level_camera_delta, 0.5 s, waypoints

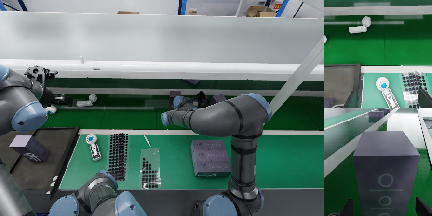R 384 820 754, 87 42 26, 29 0 -96, 88. L -433 507 463, -3 87 49, 100 2 4, 87. Camera 932, 2 75 67, 100 -2 0

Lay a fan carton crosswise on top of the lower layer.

R519509505500501500460 L500500500500500500501
